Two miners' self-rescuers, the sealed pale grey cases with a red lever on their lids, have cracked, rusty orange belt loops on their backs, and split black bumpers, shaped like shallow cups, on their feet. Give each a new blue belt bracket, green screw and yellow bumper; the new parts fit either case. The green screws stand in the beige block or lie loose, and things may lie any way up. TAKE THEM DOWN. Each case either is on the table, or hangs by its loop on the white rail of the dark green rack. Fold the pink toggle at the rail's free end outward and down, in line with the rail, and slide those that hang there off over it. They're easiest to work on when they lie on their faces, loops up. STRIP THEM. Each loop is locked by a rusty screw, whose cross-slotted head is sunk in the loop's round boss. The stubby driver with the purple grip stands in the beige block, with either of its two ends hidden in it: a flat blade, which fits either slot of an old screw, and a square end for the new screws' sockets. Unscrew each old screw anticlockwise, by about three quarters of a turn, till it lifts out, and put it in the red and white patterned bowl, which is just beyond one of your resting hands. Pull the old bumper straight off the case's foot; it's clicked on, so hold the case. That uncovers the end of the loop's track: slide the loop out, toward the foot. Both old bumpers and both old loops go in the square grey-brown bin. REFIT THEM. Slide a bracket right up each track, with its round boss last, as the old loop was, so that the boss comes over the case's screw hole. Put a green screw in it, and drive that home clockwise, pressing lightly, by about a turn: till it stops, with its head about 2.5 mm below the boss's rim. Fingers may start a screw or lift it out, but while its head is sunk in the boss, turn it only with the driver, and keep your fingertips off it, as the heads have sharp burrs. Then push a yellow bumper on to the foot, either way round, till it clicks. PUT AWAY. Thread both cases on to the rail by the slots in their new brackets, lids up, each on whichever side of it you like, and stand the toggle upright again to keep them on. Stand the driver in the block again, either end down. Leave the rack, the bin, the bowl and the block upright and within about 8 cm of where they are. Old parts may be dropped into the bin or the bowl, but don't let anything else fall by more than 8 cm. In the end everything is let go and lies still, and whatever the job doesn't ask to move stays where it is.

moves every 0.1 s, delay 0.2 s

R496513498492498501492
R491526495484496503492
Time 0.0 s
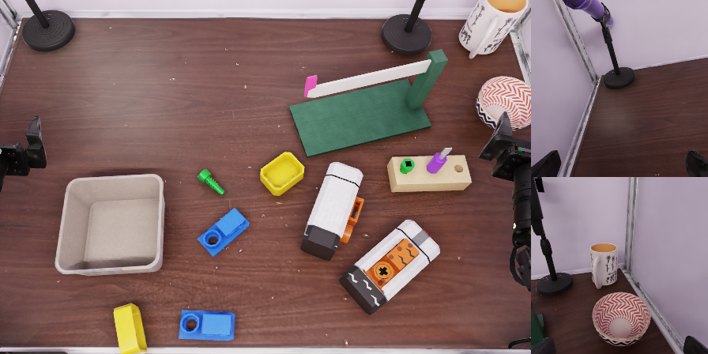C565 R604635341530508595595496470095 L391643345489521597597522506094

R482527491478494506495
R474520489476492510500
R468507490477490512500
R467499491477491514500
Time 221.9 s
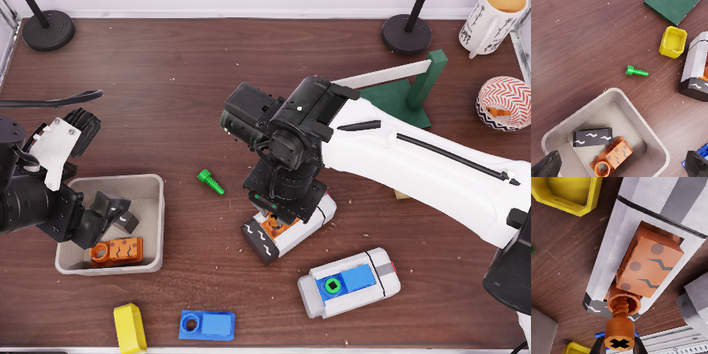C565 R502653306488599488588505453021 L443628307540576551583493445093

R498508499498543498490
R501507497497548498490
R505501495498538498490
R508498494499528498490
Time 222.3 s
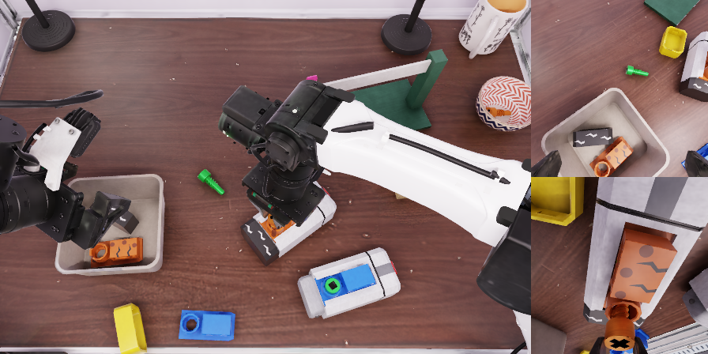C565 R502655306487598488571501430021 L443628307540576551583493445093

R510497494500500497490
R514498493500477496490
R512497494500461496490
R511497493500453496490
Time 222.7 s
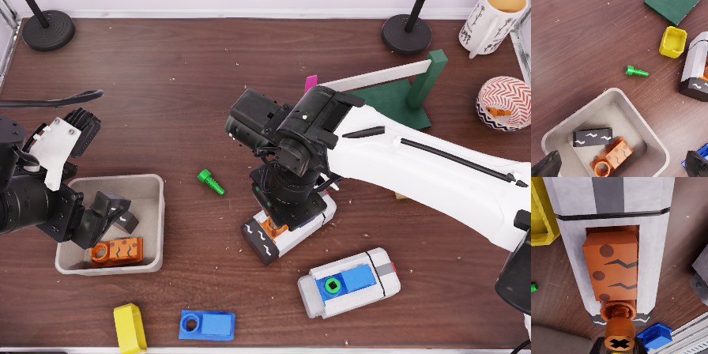C565 R502654306485598490562501421021 L443628307540576551583493445093

R507502494499457496490
R506510496498464495490
R503513497498490495490
R499511498498514496490
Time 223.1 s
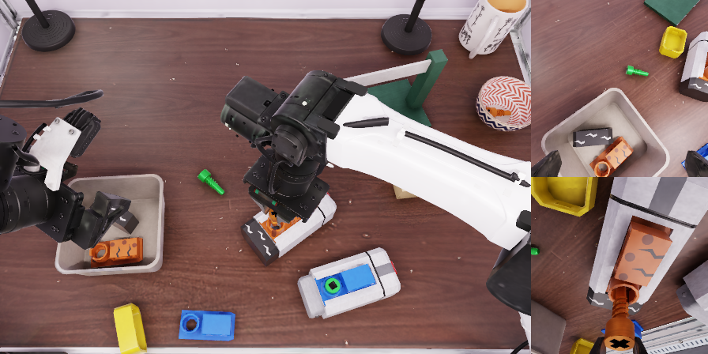C565 R502649306487598488587506451021 L443628307540576551583493445093

R500508498497534497490
R500507498497545497490
R504505495497546497490
R505498494498543498490
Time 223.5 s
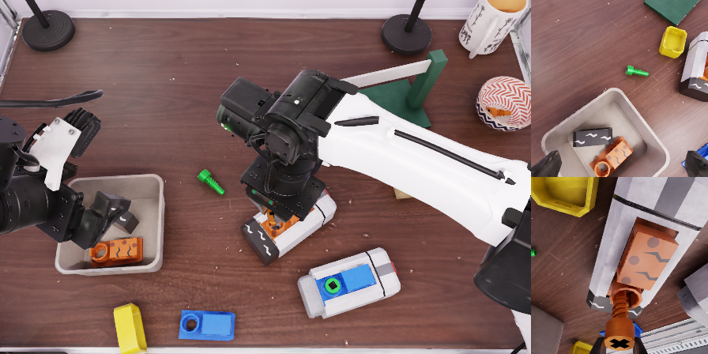C565 R501652306488599488577502436021 L443628307540576551583493445093

R509491494499525498490
R512488494499508498490
R512487494499490497490
R511487492499479497490
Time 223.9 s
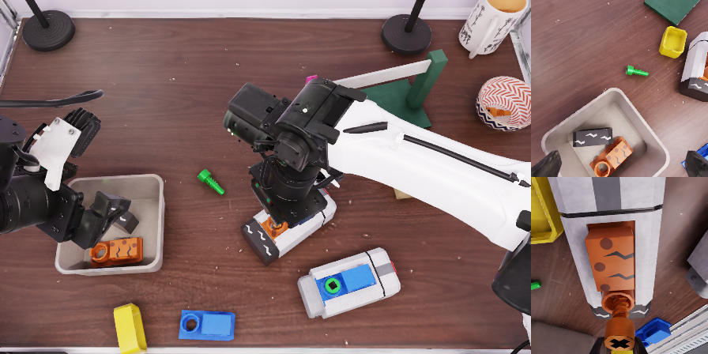C565 R502651306485598490555500417021 L443628307540576551583493445093

R507484494500476498490
R505488495499477498490
R505498496498484497490
R504507497498490496490
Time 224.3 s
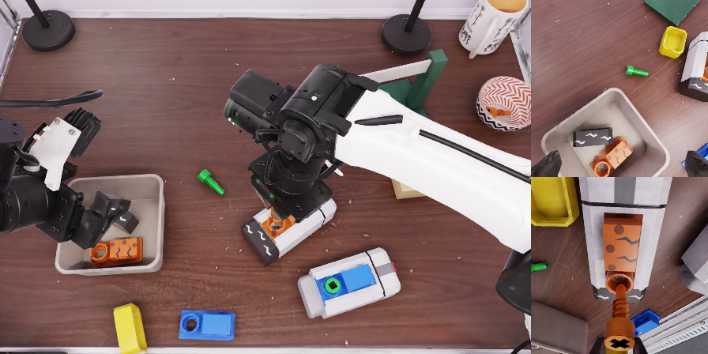C565 R502643306483598491569505428021 L443628307540576551583493445093

R505513497497494495490
R505513497497496495490
R504512497497498495490
R504511498497498495490
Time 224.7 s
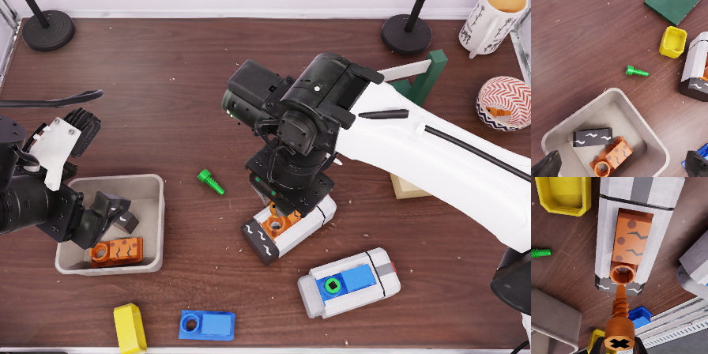C565 R502642306484598490574505433021 L443628307540576551583493445093

R504511498497499496490
R504511497497499496490
R505511497497499496490
R505508497498500497490
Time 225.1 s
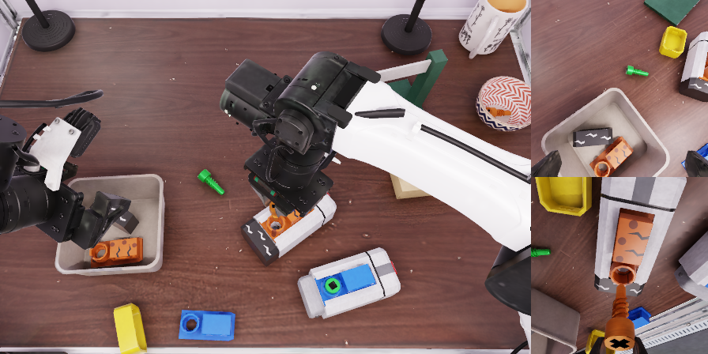C565 R502642306485598490575504434021 L443628307540576551583493445093

R504506498
R503504499
R502502499
hold
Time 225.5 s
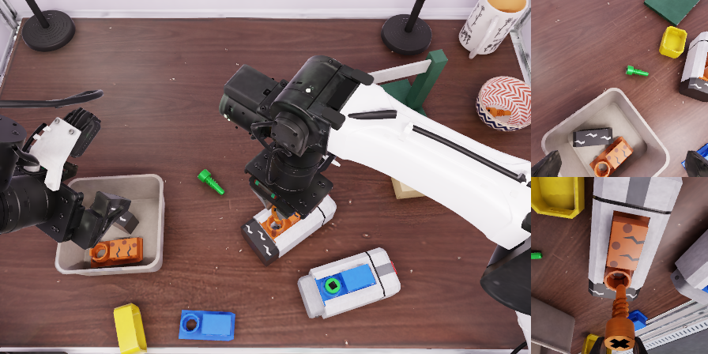C565 R503644305488599488575501434021 L443628307540576551583493445093

hold
hold
hold
hold
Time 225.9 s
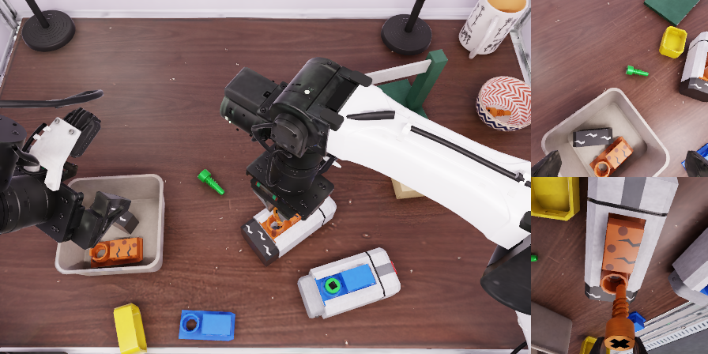C565 R503645305489599487575500434021 L443628307540576551583493445093

R503495498500500500490
R506492496
R512483493501499500490
R518473492502498501490
R530466502506496504490
R541465514509494506490
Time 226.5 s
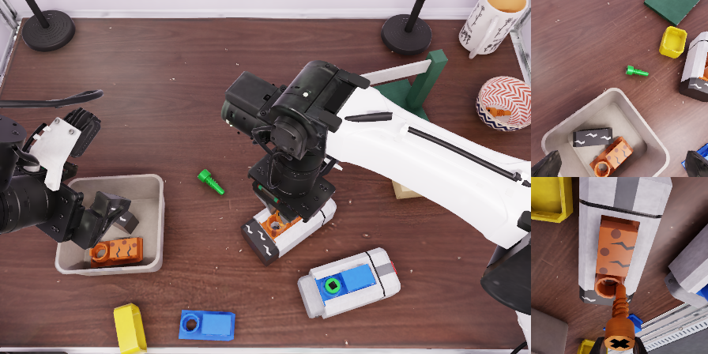C565 R505645304491599486575498434021 L443628307540576551583493445093

R558475533513493505490
R567485548516493504490
R574494555517492501490
R575497556517492499490
